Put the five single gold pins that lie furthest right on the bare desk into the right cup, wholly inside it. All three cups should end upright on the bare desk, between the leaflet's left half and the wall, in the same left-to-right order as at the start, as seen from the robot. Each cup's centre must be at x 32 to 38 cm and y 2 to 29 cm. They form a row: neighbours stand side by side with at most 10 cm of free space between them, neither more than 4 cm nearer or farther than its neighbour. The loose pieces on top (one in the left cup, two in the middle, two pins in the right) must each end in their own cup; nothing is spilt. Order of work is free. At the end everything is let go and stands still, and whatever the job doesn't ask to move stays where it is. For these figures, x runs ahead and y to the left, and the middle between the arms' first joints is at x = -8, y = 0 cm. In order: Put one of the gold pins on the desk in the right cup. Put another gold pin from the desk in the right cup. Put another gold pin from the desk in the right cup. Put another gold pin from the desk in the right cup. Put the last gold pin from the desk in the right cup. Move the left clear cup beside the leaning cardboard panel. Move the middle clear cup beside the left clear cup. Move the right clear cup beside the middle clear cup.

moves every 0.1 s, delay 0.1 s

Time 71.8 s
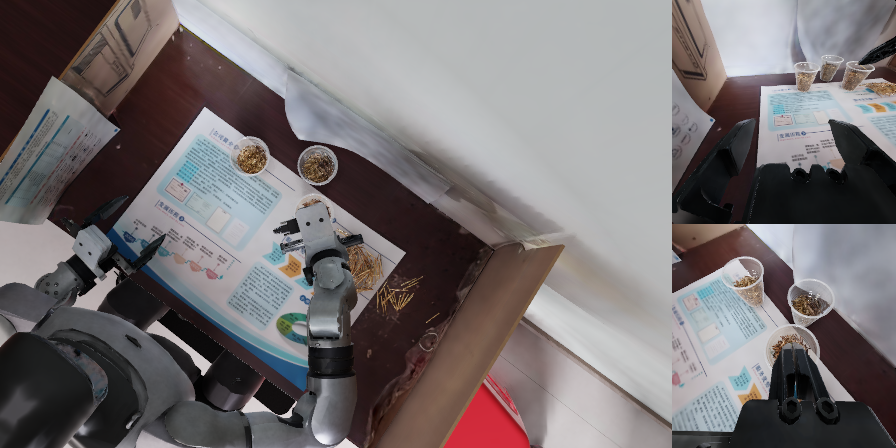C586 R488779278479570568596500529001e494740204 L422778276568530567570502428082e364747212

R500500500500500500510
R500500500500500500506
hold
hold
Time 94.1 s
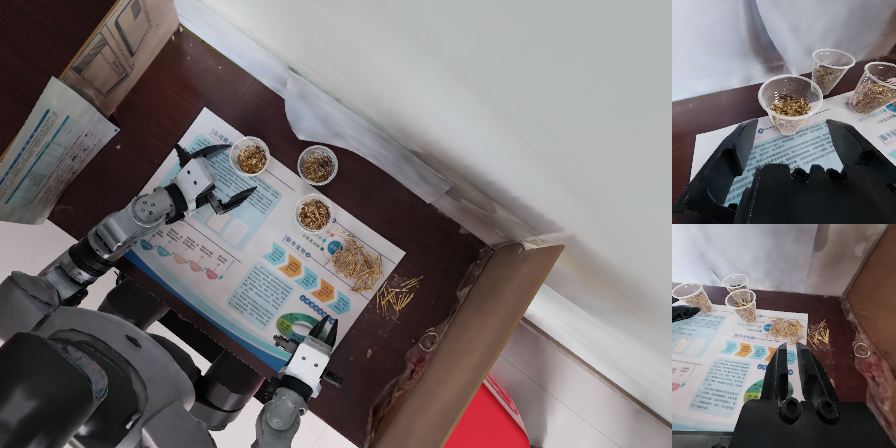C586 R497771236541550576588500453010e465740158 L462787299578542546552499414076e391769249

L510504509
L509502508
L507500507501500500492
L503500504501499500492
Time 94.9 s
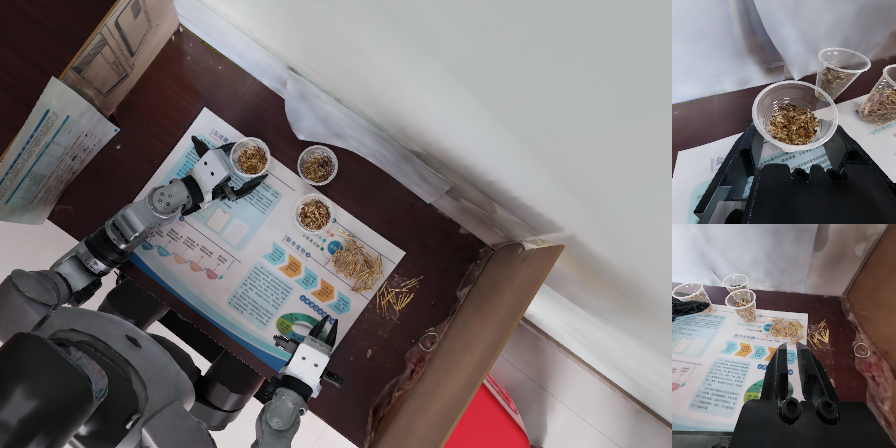C586 R497771236541550576588500453010e465740158 L465789301577543547552499415055e395769252

L500498502501500500484
L500498502501500500492
L500499501501500500492
L500495501500500500492
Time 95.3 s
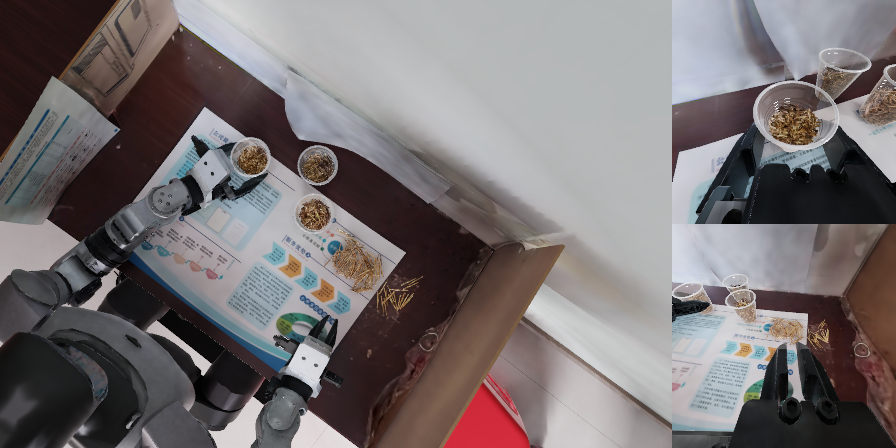C586 R497771236541550576588500453010e465740158 L465789301577543547552500415055e395769252

L500491501
L500483500
L499476500
L500481500
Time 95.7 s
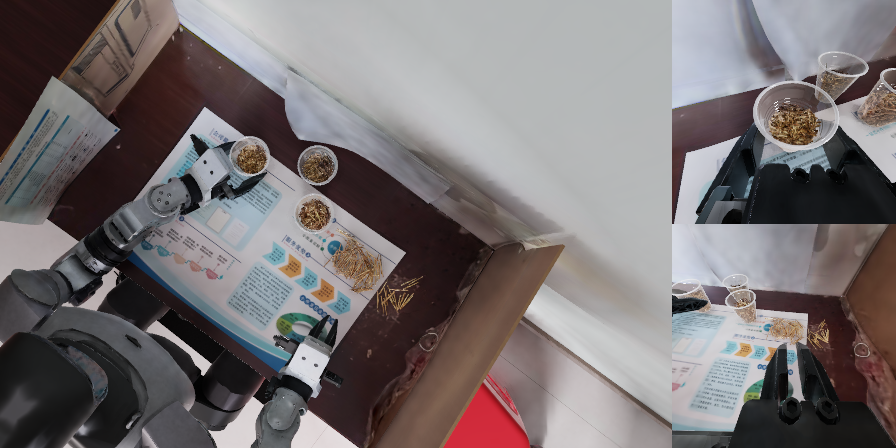C586 R497771236541550576588500453010e465740158 L465785301577544547552500415055e395769252

L500489499
L500496499
L501497500
L501497500
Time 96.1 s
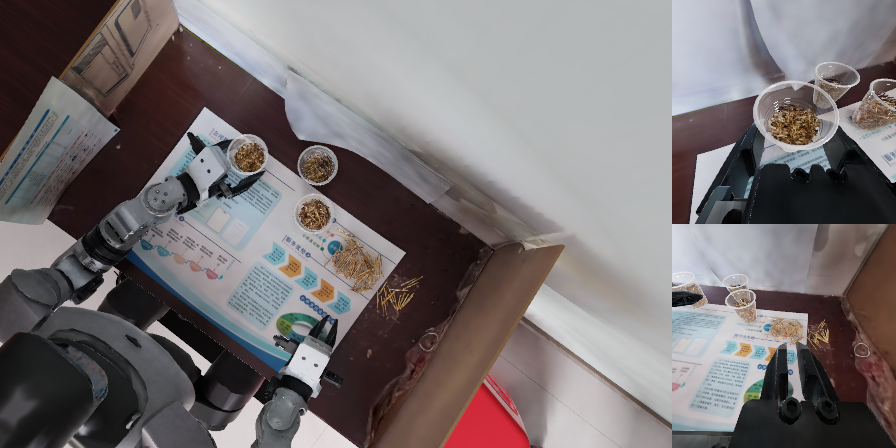C586 R497771236541550576588500453010e465740158 L465783301577544547552500415055e396769253

L501498500
L501498500
hold
hold
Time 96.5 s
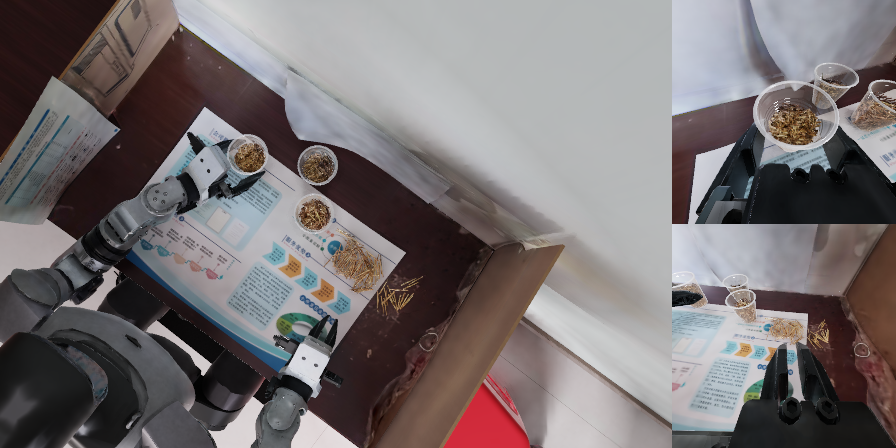C586 R497771236541550576588500453010e465740158 L465783301577544547552500415055e396769253

L492499512501494500490
L484499525501488500490
L477499534500482500490
L475501537500479500490
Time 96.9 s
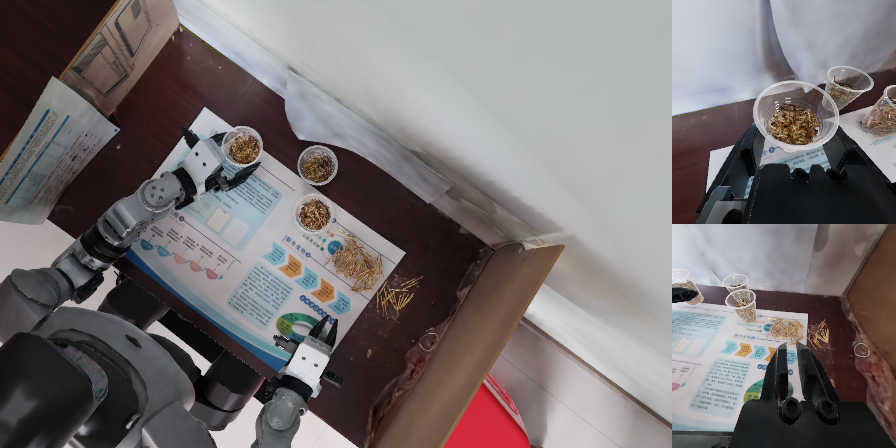C586 R497771236541550576588500453010e465740158 L461782308571543556561501421055e396769253

L482502526500485500490
L481503527500485501490
L478501531500483501490
L482501526500485501490
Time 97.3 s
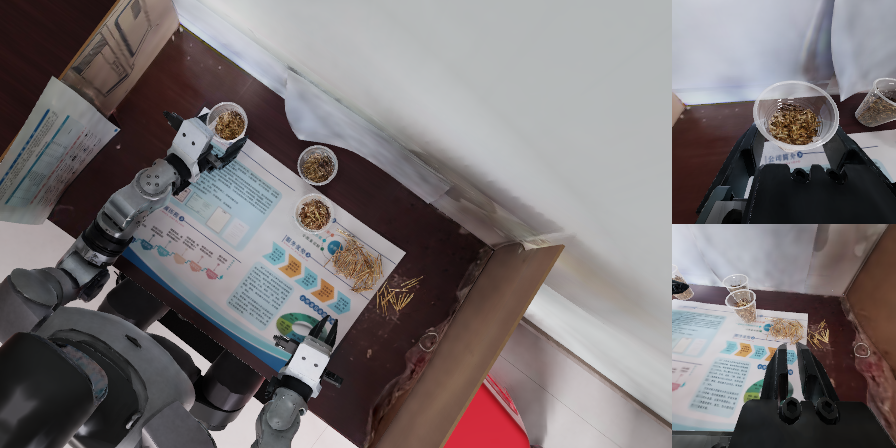C586 R497771236541550576588500453010e465740158 L454782318560543568576499434055e399768254

L480503527500484501490
L479503530500483501490
L482502525500486501490
L480503526500485502490
